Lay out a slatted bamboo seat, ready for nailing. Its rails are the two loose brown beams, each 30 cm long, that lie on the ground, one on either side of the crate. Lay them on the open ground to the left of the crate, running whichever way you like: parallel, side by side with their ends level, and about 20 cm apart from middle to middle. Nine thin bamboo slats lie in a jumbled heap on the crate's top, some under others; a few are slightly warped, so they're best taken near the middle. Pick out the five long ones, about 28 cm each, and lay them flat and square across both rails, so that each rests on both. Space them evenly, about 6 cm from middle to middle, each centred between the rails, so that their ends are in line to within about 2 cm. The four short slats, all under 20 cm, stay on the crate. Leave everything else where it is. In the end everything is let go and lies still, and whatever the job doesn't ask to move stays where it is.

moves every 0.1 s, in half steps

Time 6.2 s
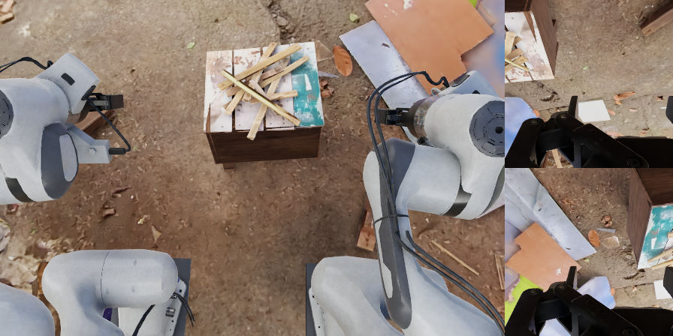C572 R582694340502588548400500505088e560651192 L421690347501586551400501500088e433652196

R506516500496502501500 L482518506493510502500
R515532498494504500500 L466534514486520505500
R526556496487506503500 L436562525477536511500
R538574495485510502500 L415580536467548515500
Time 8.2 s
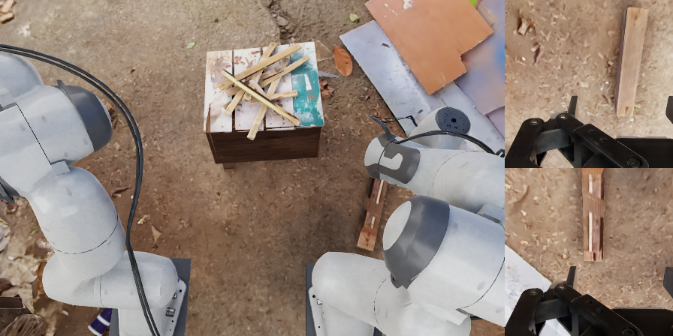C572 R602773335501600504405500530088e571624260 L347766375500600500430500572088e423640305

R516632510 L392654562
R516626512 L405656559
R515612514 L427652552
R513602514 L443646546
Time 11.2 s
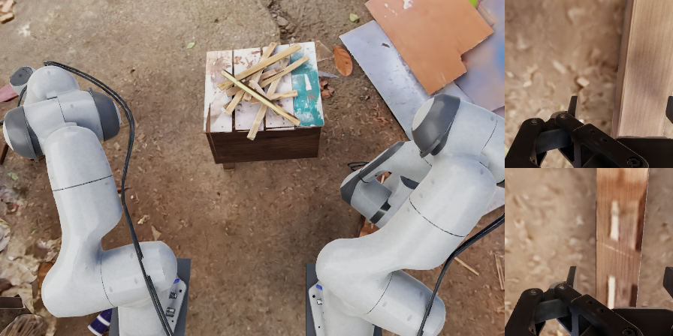C572 R605834323502600501405501530088e601667315 L343834394500600499435501576088e407690333

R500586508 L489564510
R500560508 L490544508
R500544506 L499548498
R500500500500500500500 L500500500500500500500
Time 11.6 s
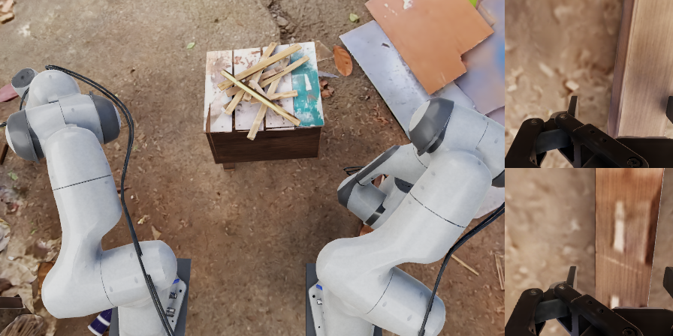C572 R605843324502600501405501530088e604677319 L341836396499600501434498575088e405694333

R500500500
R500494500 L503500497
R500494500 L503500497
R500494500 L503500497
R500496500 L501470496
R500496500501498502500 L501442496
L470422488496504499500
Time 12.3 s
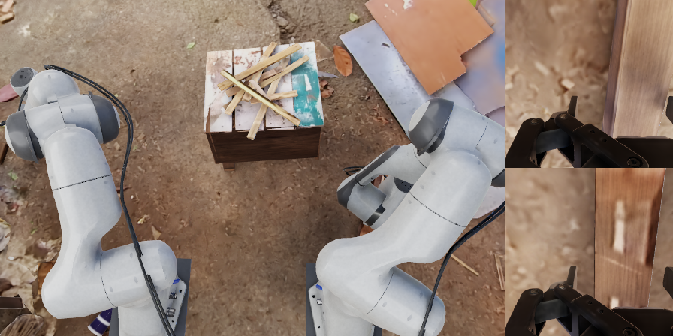C572 R605843324502600502404501529088e604677319 L340834398498600503434497575088e404694333

R502498500501498502500 L442412475494508499500
L431458462490512498500
R500500498 L433508456486514497500
L457550465488512497500
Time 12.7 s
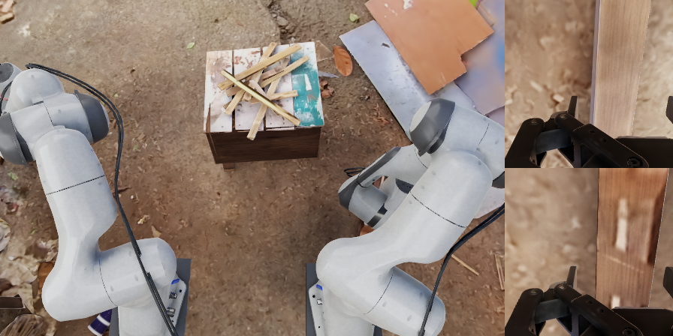C572 R605843324501600502404500528088e605677318 L330828395498600502437497578088e400691331

L478578480490510498500
R498502500 L498578493492506498500
L502568500494506500500
L499548504494504500500
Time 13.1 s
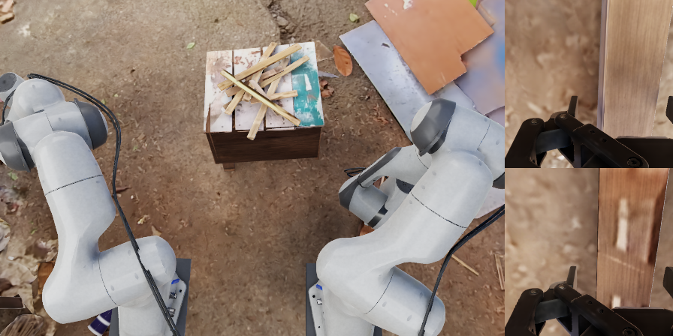C572 R605843324501600502404500529088e605677318 L329838393500600500439500579088e397699330

R498504500 L495532505
R498504500 L493518504
R498504500 L494508500
R498504500 L496504499
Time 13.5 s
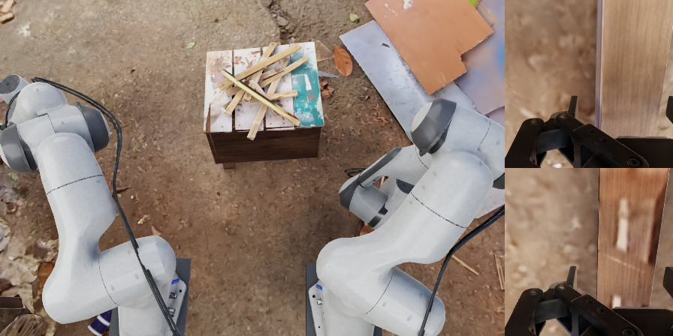C572 R605843324501600502404500529088e605677318 L328841394499600500440499580088e397703330

R498504500
R498504500
R498504500 L499502496
R498504500 L501502494
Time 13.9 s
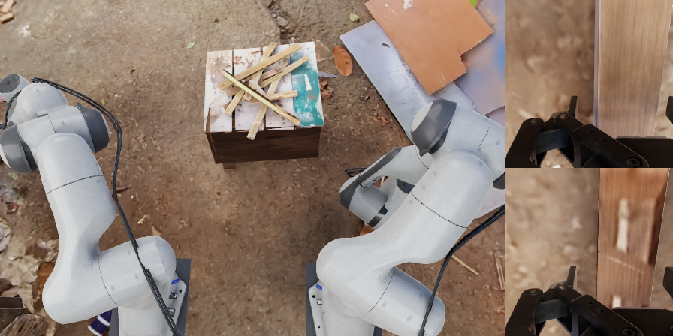C572 R605843324501600502404500529088e605677318 L328841394499600499440500580088e397703330

R498504500 L501500496
hold
hold
hold
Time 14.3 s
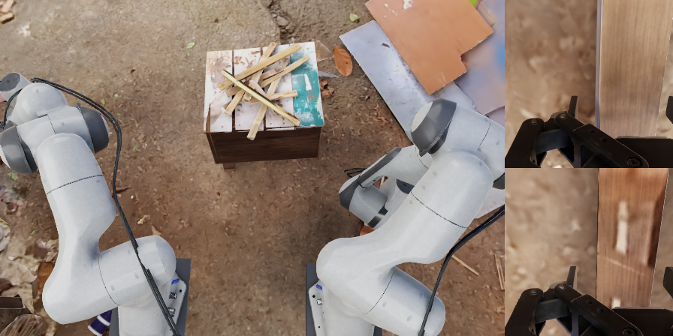C572 R605843324501600502404500529088e605678318 L328841393499600498440501580088e397704330

hold
hold
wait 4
R500500500500500500460 L500500500500500500460
R500498500500500500460 L500500500500500500460
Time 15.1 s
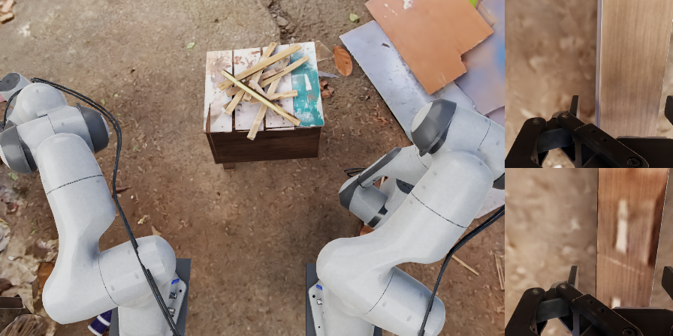C572 R605843324500600502404500529081e606678318 L328841393499600498440501580080e397704330

R500498500500498500460 L500500500500500500460
R500498500500498500460 L500500500500500500460
R500498500500500500460 L500500500500500500460
R502498499500500498460 L500500498500500500460
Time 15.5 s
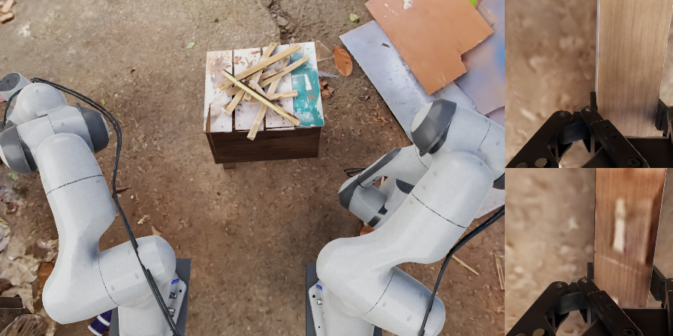C572 R605843324500600502404499528056e606678318 L328841393499600498440501580053e396704330

R504498499500500498460 L500500498500500500460
R504498499500500498460 L500500498500500500460
R504498499500500498460 L500500498500500500460
R504498499
R504498499
R504498499
R504498499
R504500499
R504500499
R504500499
R504498499
R504500499
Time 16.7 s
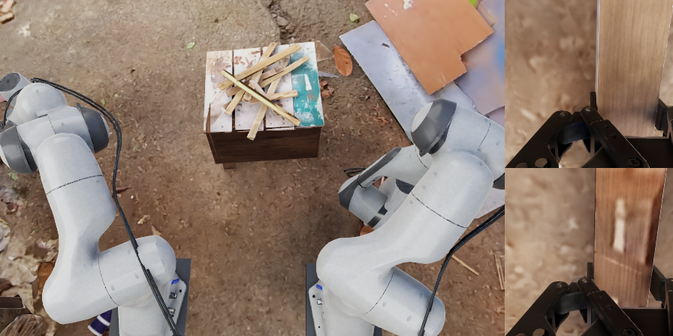C572 R605843324500600502404500528056e606678318 L328841393499600498440501580053e396704330

R504500499
R506474501 L500486498
R507448504 L500470498
R508404510 L500444498
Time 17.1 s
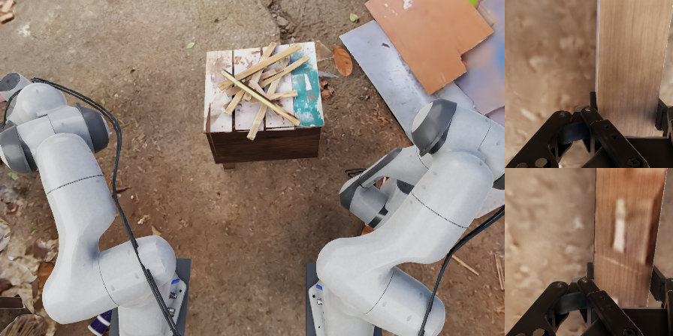C572 R607842324502600503404501529056e605676317 L328841393499600498440501580053e397703330

R504362517 L500418498
R499320522 L500384500
R495290521 L502358500
R491274518 L507344498
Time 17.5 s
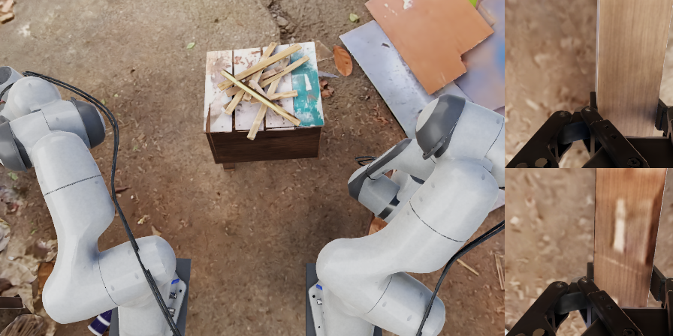C572 R610825328502600504404501529056e599658309 L326831394499600499439500579053e397695330

R488266516 L512340493
R483268512 L515350489
R481272512 L517362488
R475290510 L517380488
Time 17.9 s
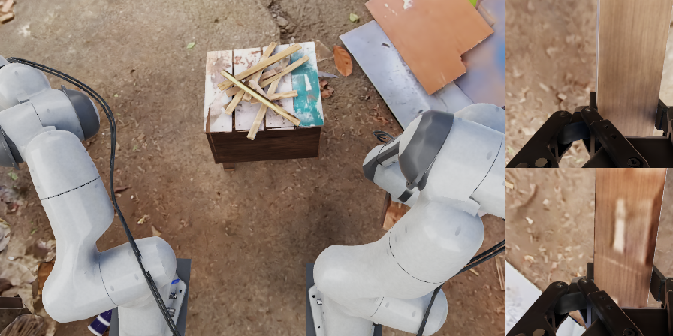C572 R614796332503600502404503528056e582634289 L326812395499600499440500580053e399682328

R471308509502500507490 L516394487
R472334505 L513410489
R479356503 L513422491
R482398500 L510440492
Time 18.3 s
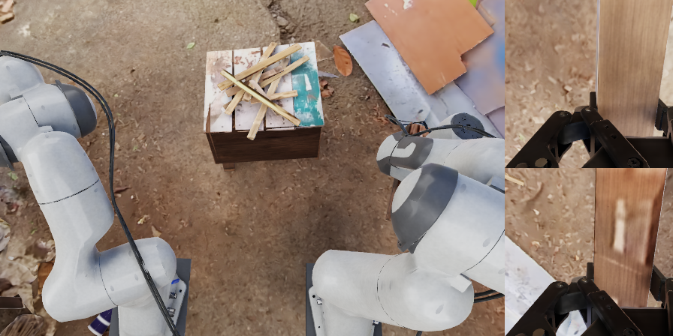C572 R612775334501600503404500529056e574625266 L327803394500600499440501580053e401674326

R484434498 L510454494
R487462495 L509466496
R489476493 L507472496
R493480496 L507474498
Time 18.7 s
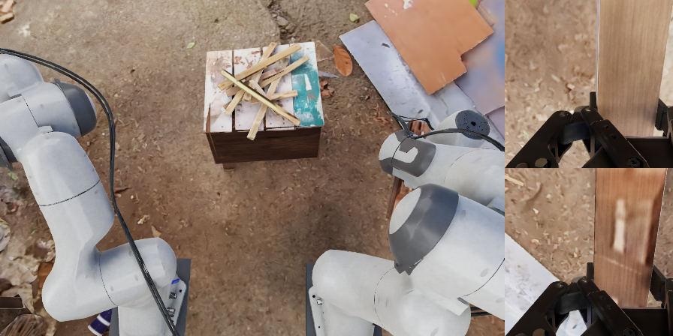C572 R611771333500600503404499529056e572624259 L328800393499600498440501580053e402672325

R494478499 L504480499
R495478503 L502488500
R497480503
R497486505
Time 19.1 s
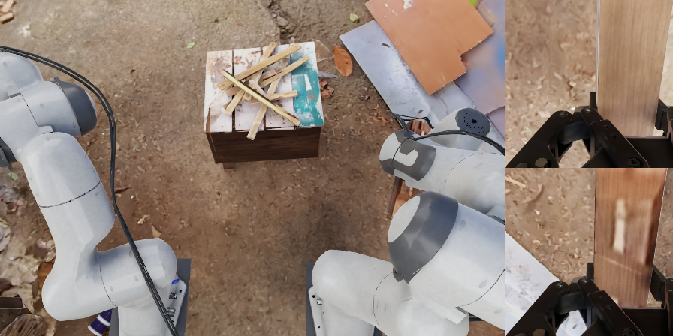C572 R611769333500600503404500529056e571624257 L328797393499600498440501580053e403670324

R499494504 L498506501
L498504501
R498506501 L497504503
R498506501 L497504503
R500506502 L497504503
R500506500 L497504503
R500506500 L497504503
R502506500 L497504503
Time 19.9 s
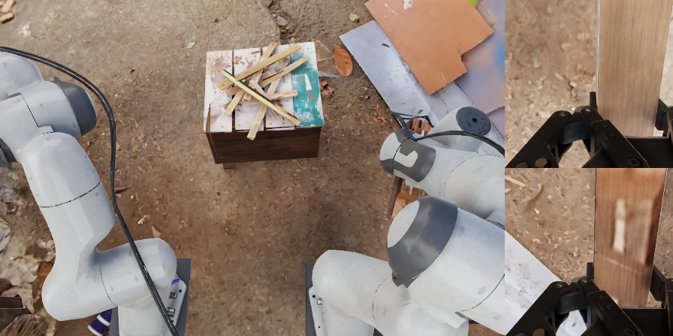C572 R610768333500600503404500528056e571624256 L329797393499600498440501580053e403670324

R502504500 L497504503
R501502502 L497504503
R503500503 L497502503
R503500505 L497502505
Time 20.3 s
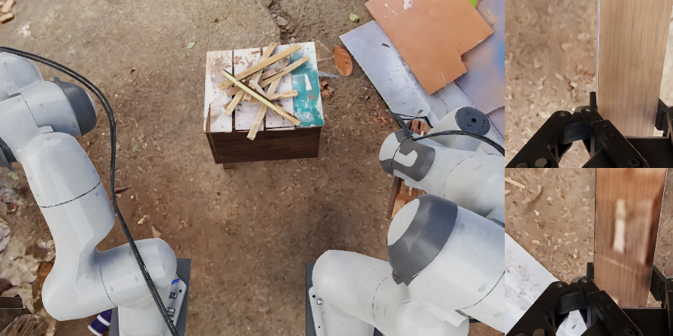C572 R610768333500600502404500528056e571624256 L329798393499600498440502580053e403670324

R503500505 L495500505
R503500505 L495500505
R503500505 L497500505
R503500505 L497500503
hold
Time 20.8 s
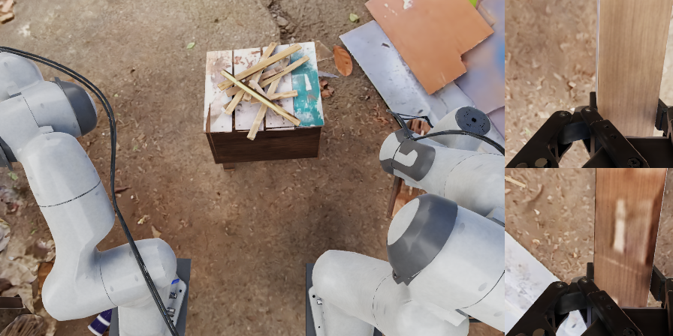C572 R611768333501600503404500528056e571624256 L328798393499600498440501580053e403670325

R503462505
R503426505
R504370507
R505322505
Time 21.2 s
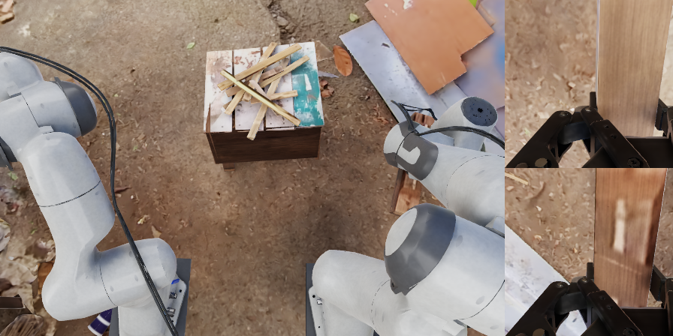C572 R611760336500600502404500528056e569624251 L328798393499600498440501580053e403670325

R500288502500494498490
R493272496502488499490
R452286488502468499490
R414306482500450498490
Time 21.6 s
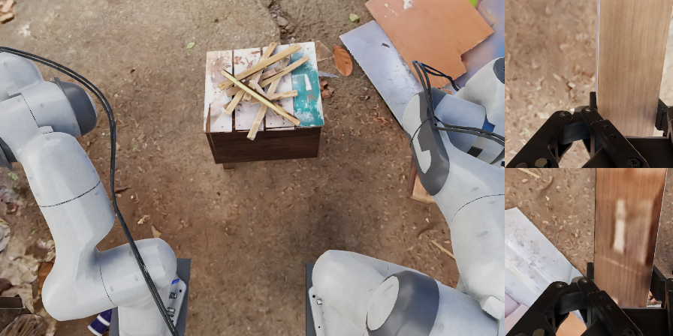C572 R609730339501600503402500522056e563626233 L328798393499600498440501580053e403670325

R359362479500436500490
R320408478500428502490
R296456474499426504490
R287486471499424504490
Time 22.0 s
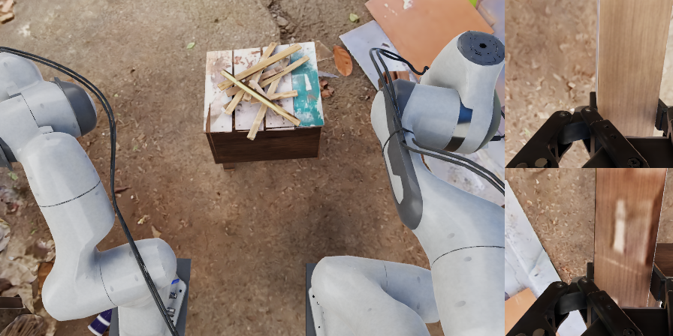C572 R585715338502600503401502490056e563631219 L328798393499600498440501580053e403670325

R286504467499424504490
R288508465499424506490
R292508466499426506490
R295504469499426506490
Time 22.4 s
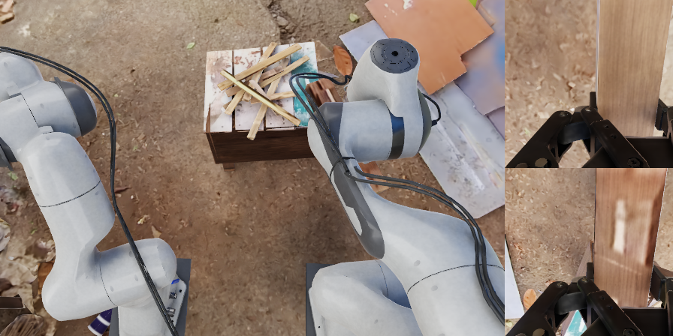C572 R552716335501600503410502456056e568633215 L328798393499600498440501580053e403670325

R297504472499426506490
R295506478499424506490
R295518486497424505490
R294528492497426505490
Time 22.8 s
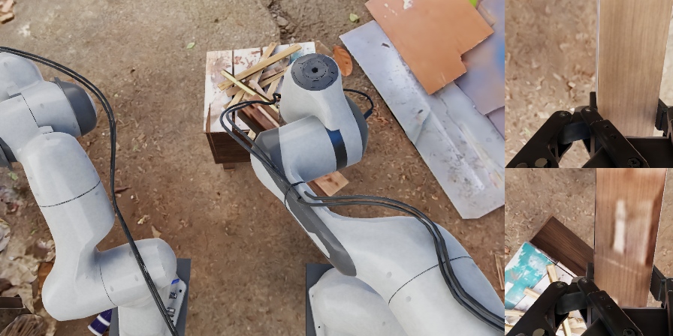C572 R522718330499600505431503427056e571631220 L328798393499600498440501580053e403670325

R297550495495426503490
R301570495493426502490
R309594496493426502490
R318614496491426504490
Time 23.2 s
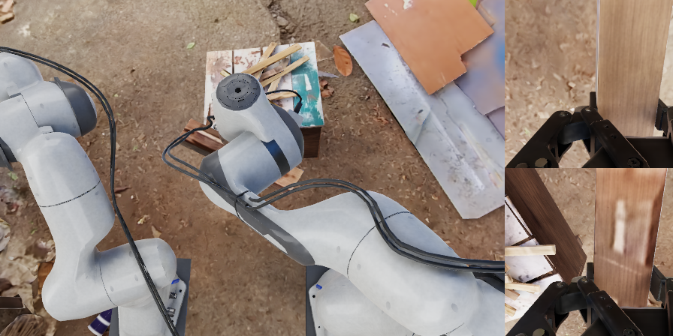C572 R493728327498600505461504408056e566626236 L328798393499600498440501580053e403670325

R332634495491426504490
R345650494491426502490
R359662496494440500490
R367670497494454500490
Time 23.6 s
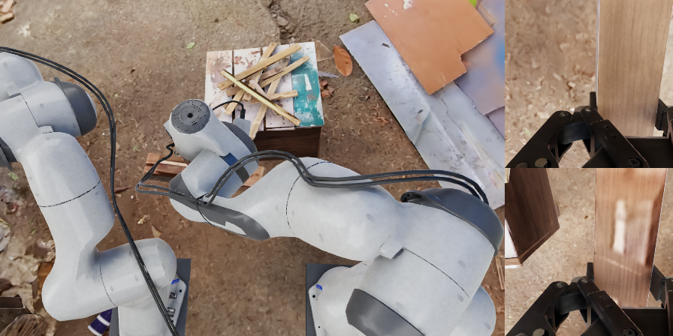C572 R471749324496600503492502400056e553625258 L328798393499600498440501580053e403670325

R371674497494472500490
R371676497494484500490
R369678496496494499490
R366680493
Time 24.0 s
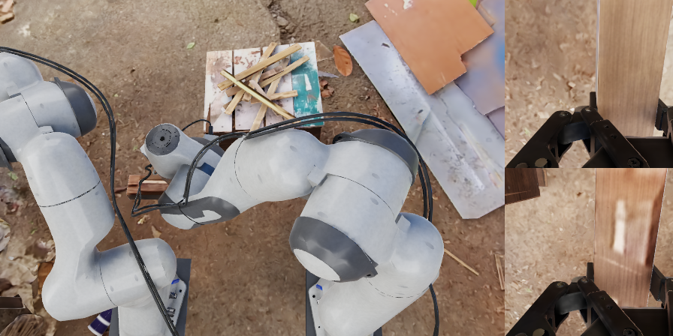C572 R453774322496600501502501400056e536634280 L328798393499600498440501580053e403670325

R364680499
R363680505
R355672526
R349662545
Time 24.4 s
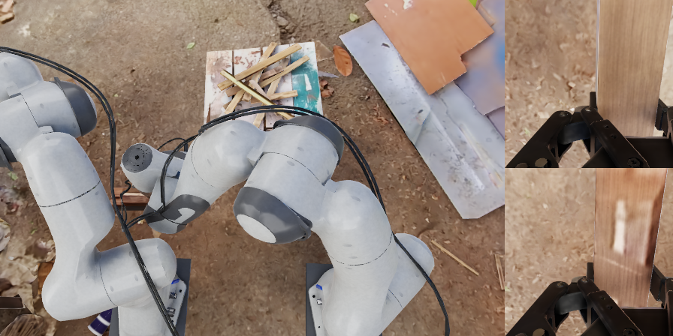C572 R434798320496600499501499400056e516653293 L328798393499600498440501580053e403670325

R339640575
R335622599
R356626604
R376638599
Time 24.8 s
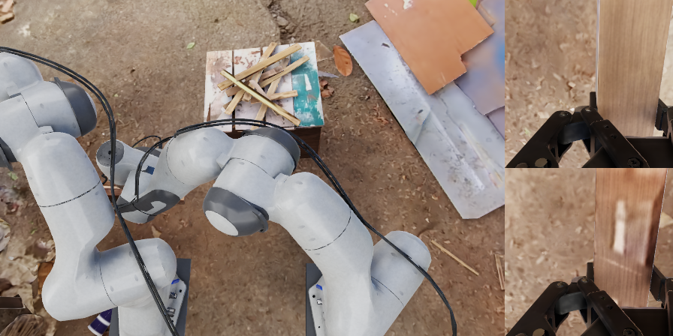C572 R411814331494600499499499400056e503678299 L328798393499600498440501580053e403670325

R420650571501494496490
R452658544501494496490
R478638521501492496490
R489610510501492496490
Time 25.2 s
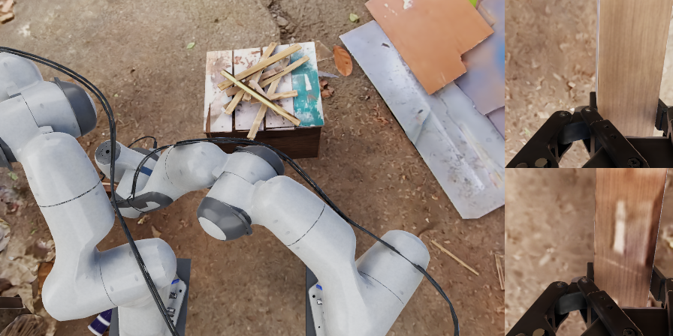C572 R404834338494600499498499400056e498702300 L328798393499600498440501580053e403670325

R494574507501492494490
R497548505501492494490
R499528506501492494490
R503520503501492494490
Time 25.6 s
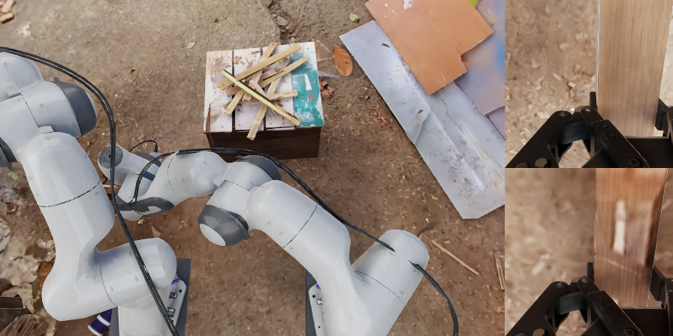C572 R402841338494600500497500400056e497712299 L328798393499600498440501580053e403670325

R508514502501490494490
R511512499500490494490
R513512497500490494490
R513510497500492494490
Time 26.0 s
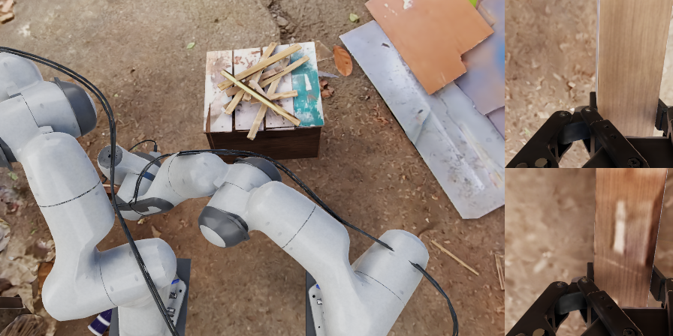C572 R402842339494600500498500400056e497713299 L328798393499600498440501580053e403670325

R514510495500492494490
R512510495500494494490
R507506496
R503502497
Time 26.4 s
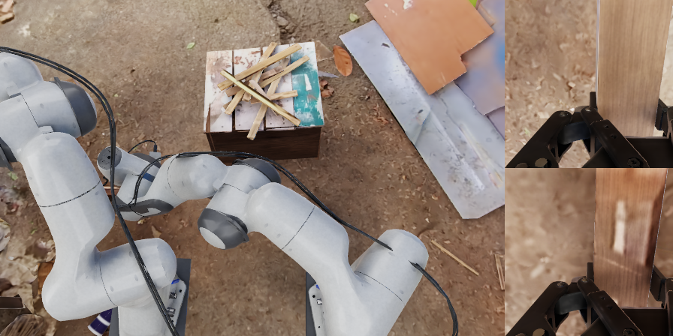C572 R403843338497600500501500400056e497714298 L328798393499600498440501580053e403670325

hold
hold
hold
hold
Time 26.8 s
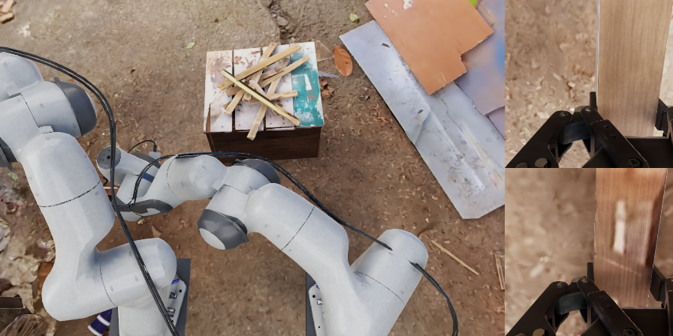C572 R403843338497600500501500400056e496714298 L328798393499600498440501580053e403670325

hold
hold
R500500500500500500532
R500500500500500500532
R500500500500500500532
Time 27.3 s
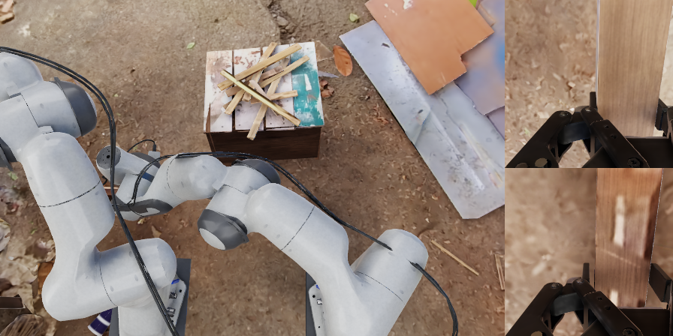C572 R402842339496600500501500400068e496714298 L328798394499600498440501580053e403670325

R505504497500500500525
R510510492498500500516
R511510490498500500508
R510510492
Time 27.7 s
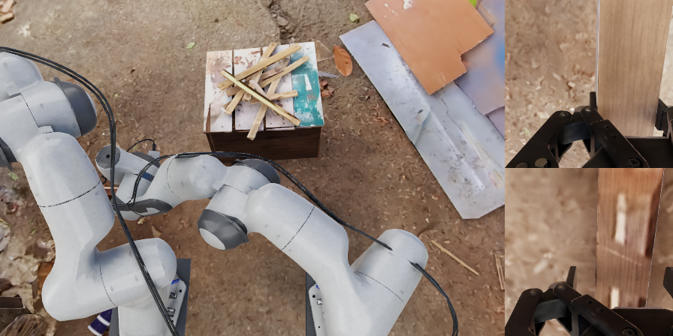C572 R403842339496600500501500400088e496714298 L328798394499600498440501580053e403670325

R508508494
R505504497
hold
hold
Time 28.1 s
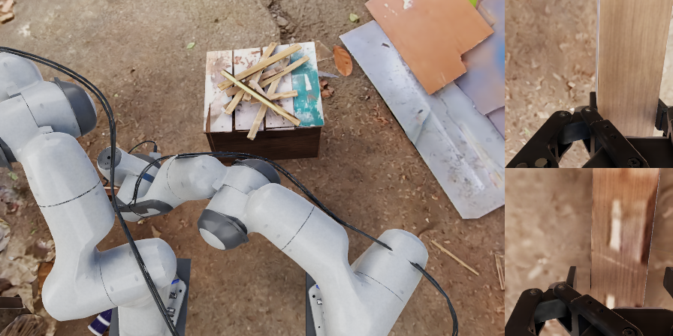C572 R404843338497600500501500400088e496714298 L328798394499600498440501580053e403670325

R499496504
R499496504
R500496502
hold
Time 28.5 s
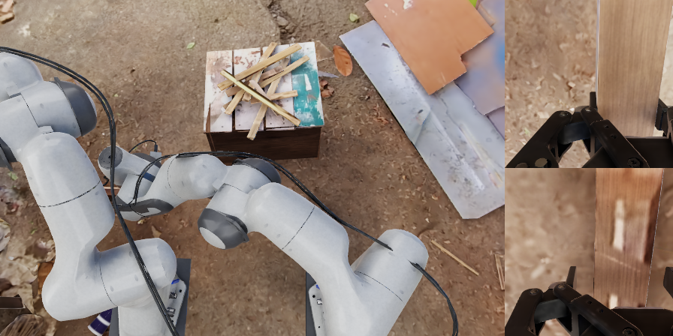C572 R403843339496600500501500400088e497714298 L328798394499600498440501580053e403670325

hold
hold
hold
hold
R499474498
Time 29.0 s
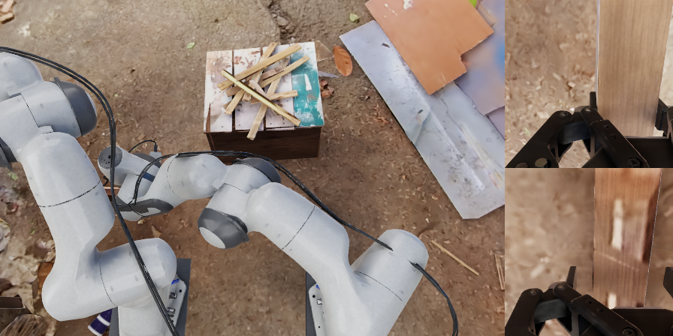C572 R403843338496600500501500400088e497712298 L328798394499600498440501580053e403670325

R500446500
R507404496
R516370492
R555352469
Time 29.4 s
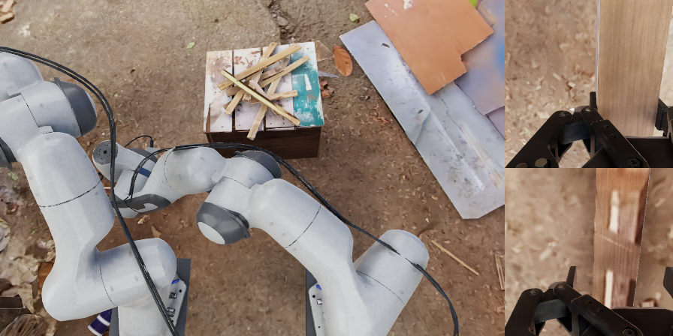C572 R402831339494600500502500400088e497702299 L328798394499600498440501580053e403670325

R594348445
R639364423500502494500 L521502497502480500490
R681386403498502491500 L545504495502458500490
R719406392499514489500 L572506493502434500490
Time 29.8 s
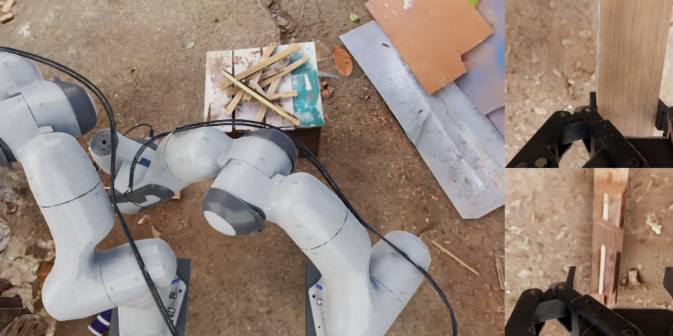C572 R407805337488599504501504400088e504674298 L330798393499600498432501573053e404669325

R747426385497524487500 L597506493502418500490
R764434391497534487500 L607506492504408501490
R767432404499542487500 L608504488503404503490
R756418426502546492500 L603500485503402503490
